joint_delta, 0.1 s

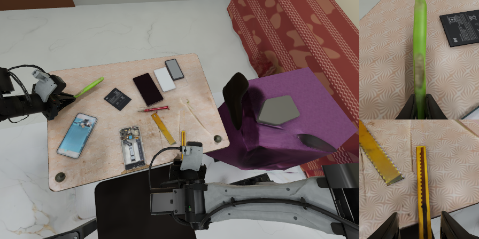R joints 78 89 38 -42 45 95, 159 -129 46, 68 -17 -71, -26 -96 -3, 38. L joints 1 116 67 -10 41 48, 447 205 47, 40 -66 -64, -86 -51 -1, 10. Camera 91 -22 614, 33 -21 -92, -25 -96 12

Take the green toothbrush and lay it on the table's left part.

R502514484523516496501 L503515491520499501490
